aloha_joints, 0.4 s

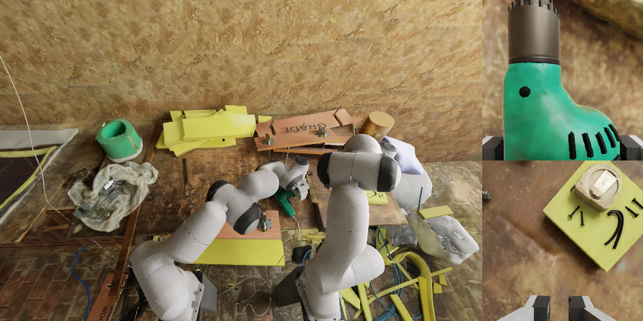R joints 12 32 -49 -122 36 138 41, 454 -643 140, 0 -1 -100, -83 -55 0, 14. L joints -51 62 0 -68 0 129 60, 475 -279 33, 0 0 -100, -91 -42 0, 78. Camera -117 35 1091, 62 -2 -79, -4 -100 -1
[-0.889, 1.080, 0.002, -1.185, -0.003, 2.260, 1.042, 1.00, 0.208, 0.551, -0.854, -2.128, 0.631, 2.411, 0.709, 0.18]

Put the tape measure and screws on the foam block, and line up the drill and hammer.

[-0.889, 1.064, 0.002, -1.214, -0.004, 2.276, 1.042, 1.00, 0.208, 0.551, -0.854, -2.128, 0.631, 2.411, 0.709, 0.20]
